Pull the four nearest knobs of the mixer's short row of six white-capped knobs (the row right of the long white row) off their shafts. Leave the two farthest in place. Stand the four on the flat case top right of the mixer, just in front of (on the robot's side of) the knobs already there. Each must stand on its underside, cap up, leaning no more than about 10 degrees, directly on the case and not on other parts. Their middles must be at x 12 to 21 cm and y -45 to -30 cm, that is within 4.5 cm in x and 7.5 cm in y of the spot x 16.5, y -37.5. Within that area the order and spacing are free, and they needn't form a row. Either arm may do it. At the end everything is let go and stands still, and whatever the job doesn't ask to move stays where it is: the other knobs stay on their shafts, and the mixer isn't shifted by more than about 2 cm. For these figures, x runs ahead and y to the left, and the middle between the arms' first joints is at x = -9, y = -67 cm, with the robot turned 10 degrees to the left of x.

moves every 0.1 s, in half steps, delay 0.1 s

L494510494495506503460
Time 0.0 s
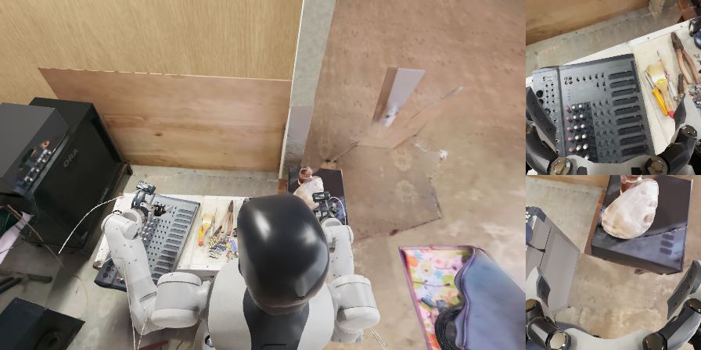C555 R573796412489558581599499514127e583790289 L399783410528557578594502465126e415771296

L485522487490512505460
L473536479478526510460e418442495
L469546473470536514460e394416502
L457560465465542524460
L460564462464546526460
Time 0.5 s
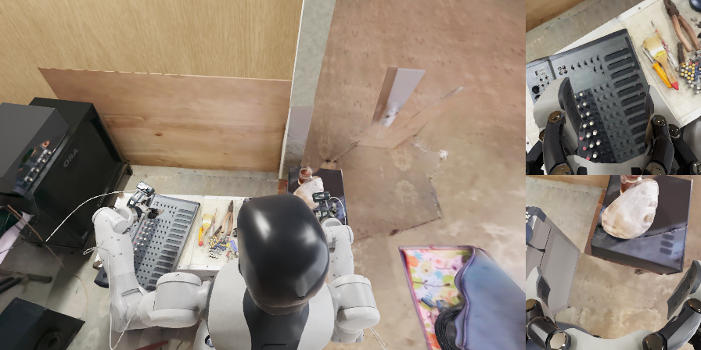C555 R573796412489558581599499514127e583790289 L395790406538570561584502445062e401759297

L455562462466548529466e376258546
L442578446461550538479e421264575
L426588430461552548492e464290600
L408570428466542540500e481306597
L368578407463550551500e500314609
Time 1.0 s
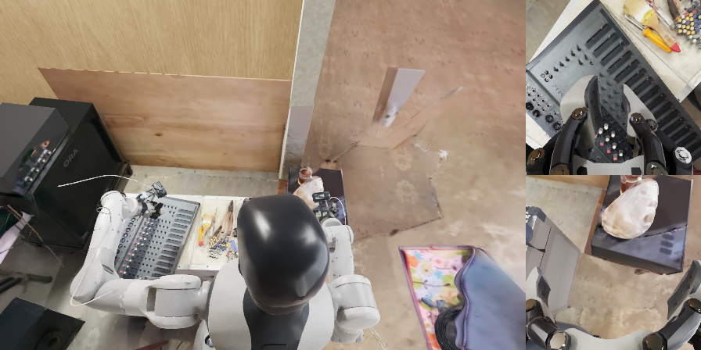C555 R573796412489558581599499514127e583790289 L400799407543583537562503421020e385732307

L336590390460558565500e510334606
L306596377458568577500e518356600
L286598368460576590500e520376588
L282596369462584597500e524396577
L288590377469590602500e520414561
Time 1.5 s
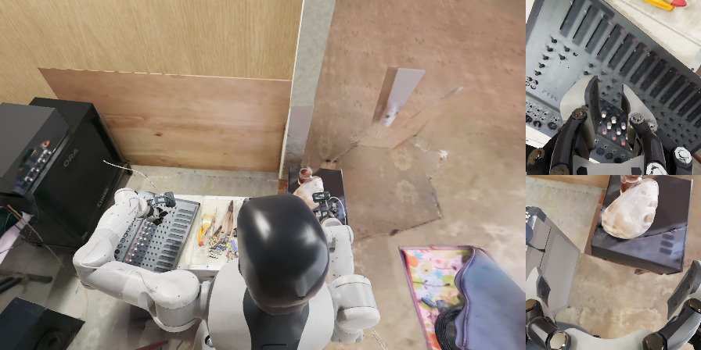C555 R573796412489558581599499514127e583790289 L397814401531593517538505407020e386720320

L305584387476592600500e517436545
L343574407484586587500e513460531
L400566432491572566500e509484518
L467554460495536530500
L497542484499516510500
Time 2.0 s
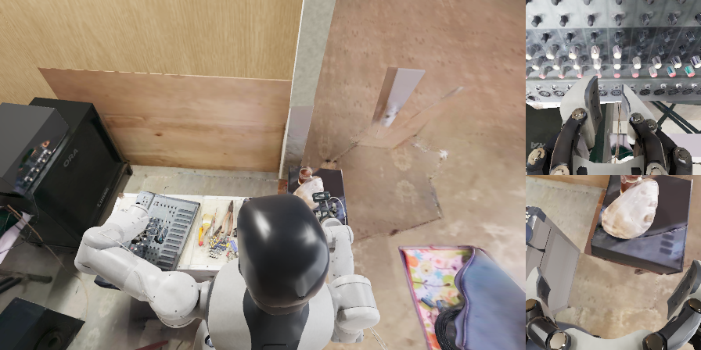C555 R573796412489558581599499514127e583790289 L367832384477597506479501402020e388712328

L496524494500506506500
L496508494
hold
hold
hold
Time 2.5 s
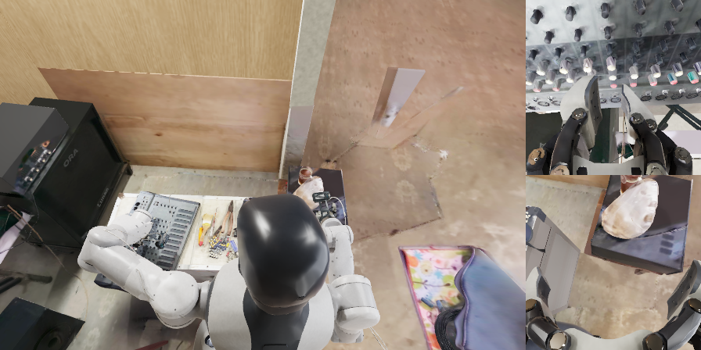C555 R573796412489558581599499514127e583790289 L367836383474596507475500403020e390714329

L500516500
L500532500500502500500
L501536498
L499532497
L500524500
L500518500
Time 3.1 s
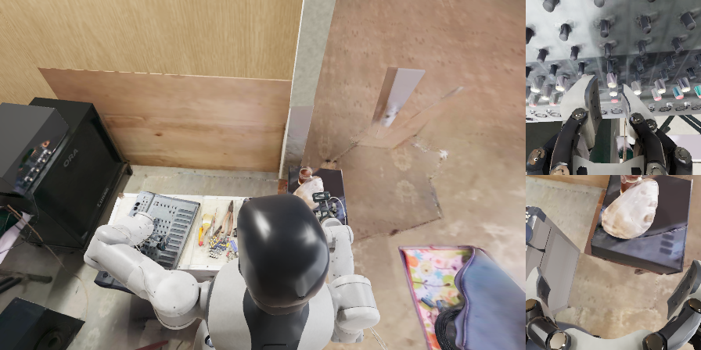C555 R573796412489558581599499514127e583790289 L367842383474596507474500403020e392718332

L500510500
hold
hold
hold
hold
L502500501500500500481
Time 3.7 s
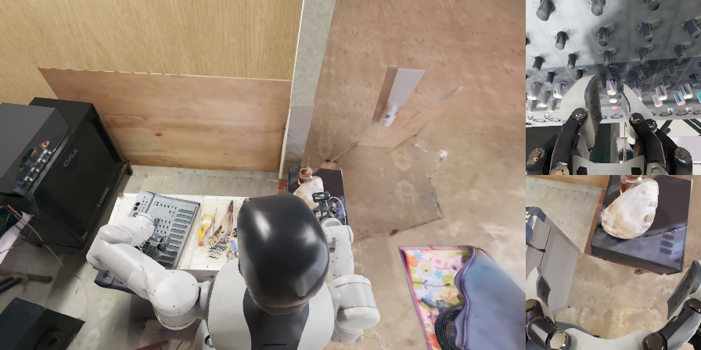C555 R573796412489558581599499514127e583790289 L367844383474596507474500403020e392719333

L502500501500500500481
L500500500500500500491
L500500500500500500494
L500500500500500500494
L500500500500500500494
L500496500
L500494500
L500478500
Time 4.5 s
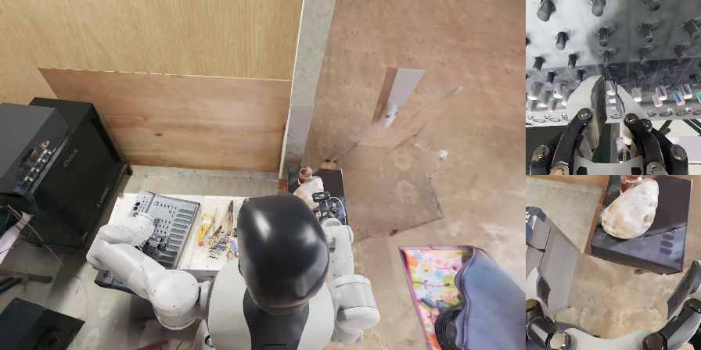C555 R573796412489558581599499514127e583790289 L367844383474596507474500403008e392718332

L500464500
L530458493500502500494
L560460484500506500494
L602472476501510498494
L621480472501512498494
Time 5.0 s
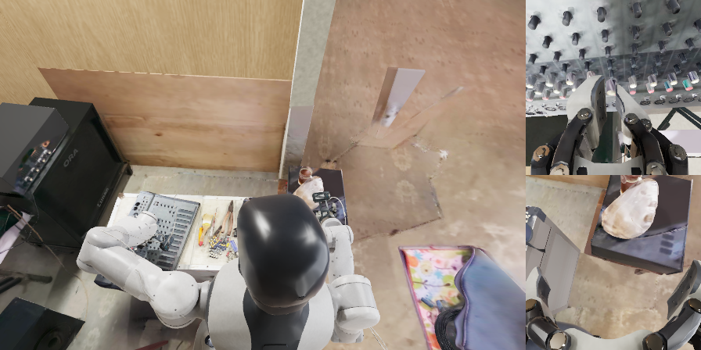C555 R573796412489558581599499514127e583790289 L377835381472596509471500404008e389713328

L639492467499514496494
L644500464499516497494
L648510464499516497494
L649518462499516497494e521536532
L631528465499516497494e526546536
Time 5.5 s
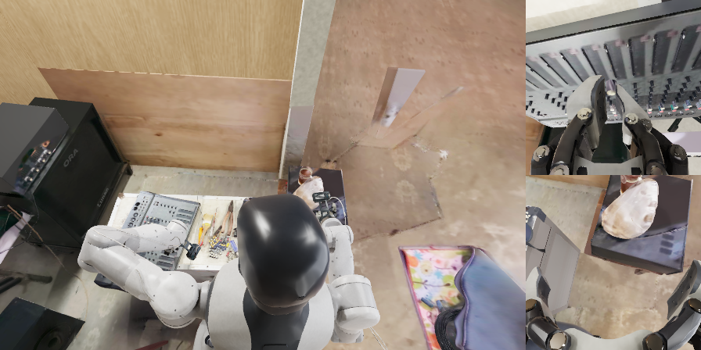C555 R573796412489558581599499514127e583790289 L408835374474596512461501408008e390714330

L620536467497514497494
L588544474498512499494
L567548482500510500494
L534546486
L517542493
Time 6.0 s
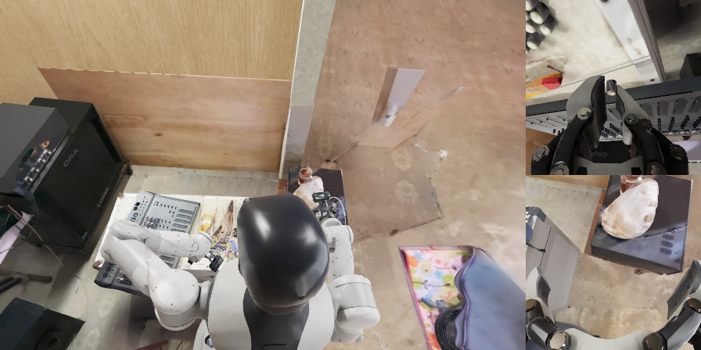C555 R573796412489558581599499514127e583790289 L432844368476596514452501412008e398724339

L501534496e509528499
L499528497e504522495
L499520497
L500514500
L499506502
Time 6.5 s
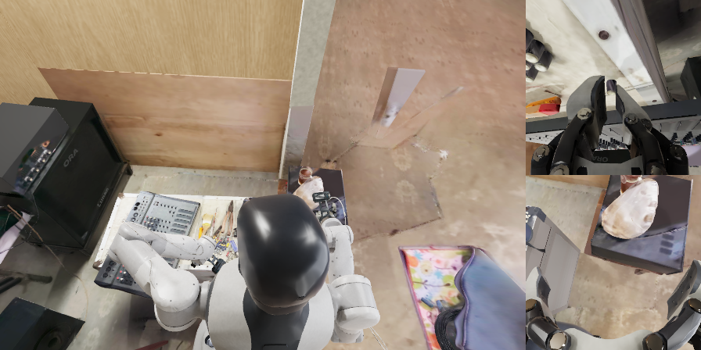C555 R573796412489558581599499514127e583790289 L433851367476596514452500412008e401730340

hold
hold
hold
L498500499500502500514
L498498499500502500513
L499482497498500499509
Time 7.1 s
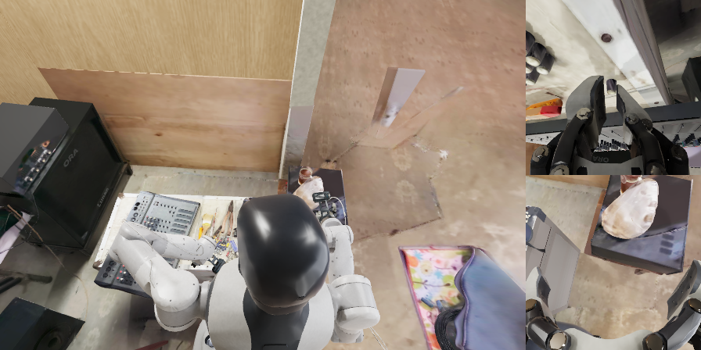C555 R573796412489558581599499514127e583790289 L433852367476596514451501413014e401730340

L498466499
L480446510500498500500
L463434516502496501500
L427440531502492501500
L401452540501488498500
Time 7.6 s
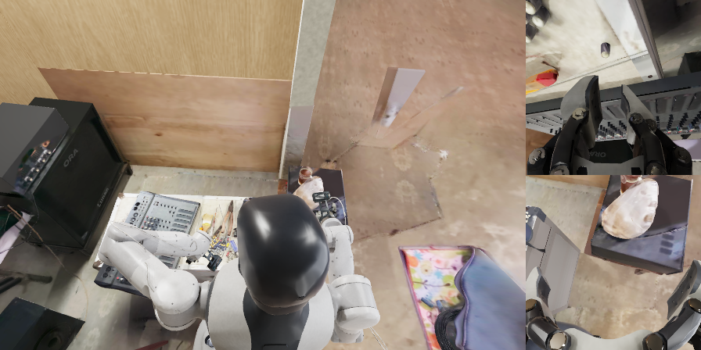C555 R573796412489558581599499514127e583790289 L427841369476596512453500412019e396723336

L371466549502484501500e460468447
L362478550503484503500e470478455
L358488551501484503500
L358494551501484503500
L365500547501484503500
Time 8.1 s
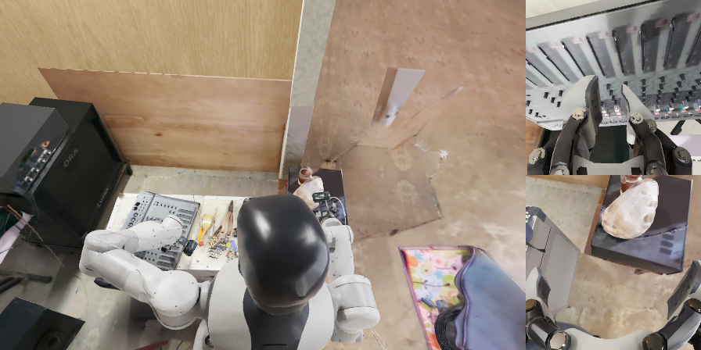C555 R573796412489558581599499514127e583790289 L397835380476597510464500407019e389717328

L378508539501486503500
L403512534501490503500
L419516524499492504500
L442518517
L458520512
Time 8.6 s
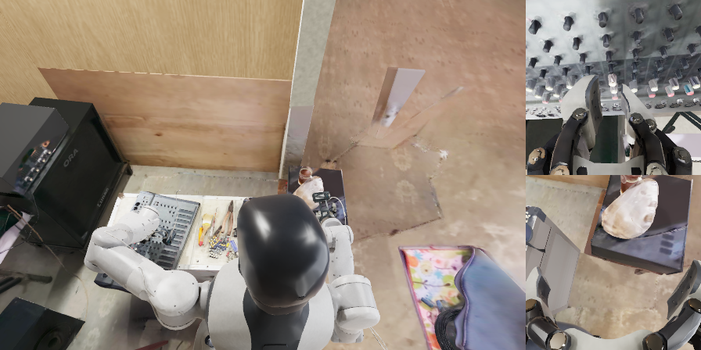C555 R573796412489558581599499514127e583790289 L372838389474596508473501404019e391719331

L480524504
L492526499
L499520497
L499516497
L499508497
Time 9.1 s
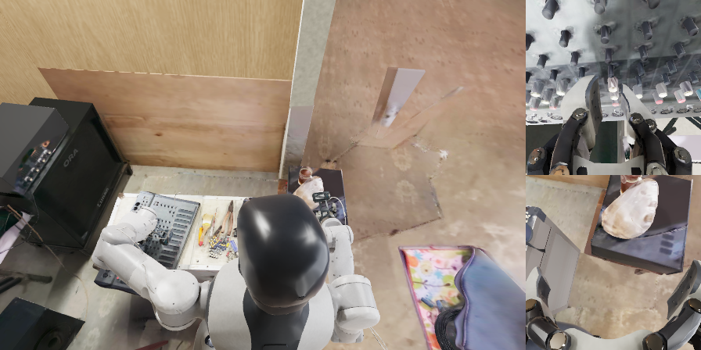C555 R573796412489558581599499514127e583790289 L369843390474596508473500404019e394723334

L501504498
hold
hold
L501500498501498498481
L501500498501498498481
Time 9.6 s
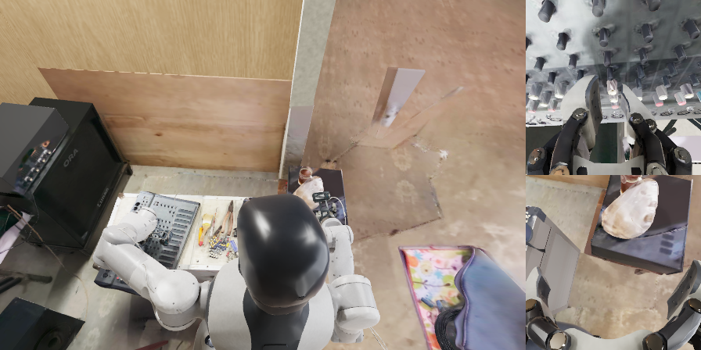C555 R573796412489558581599499514127e583790289 L369844390474596507473500404014e394723334

L500500500500500500492
L500500500500500500493
L500500500500500500493
L500500500500500500493
L500498500
L500494500
L500478500
L500464500
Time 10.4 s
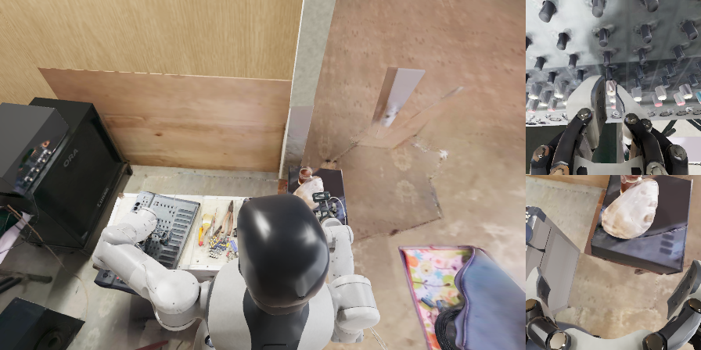C555 R573796412489558581599499514127e583790289 L369843390474596507474500404008e393722333

L525460493500502500493
L554462484500504500493
L593474473501508498493
L611482469501510498493
L626490461499512496493
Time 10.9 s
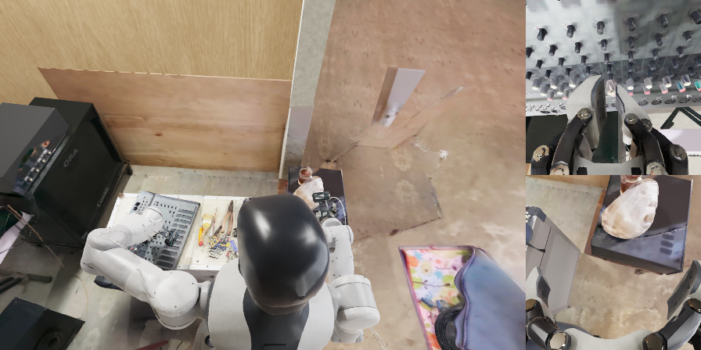C555 R573796412489558581599499514127e583790289 L380835386473596508471500404008e389716328

L628494461499514497493
L631500458499514497493
L634508457499514497493
L632516456499514497493
L630522456499514497493
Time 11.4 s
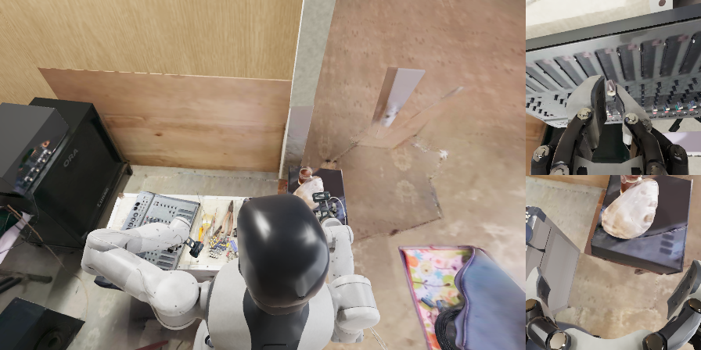C555 R573796412489558581599499514127e583790289 L411834376474596511461500408008e390718329

L617530458499514497493
L605534462498512499493
L579540471498510499493
L559544479499508497493
L529542488
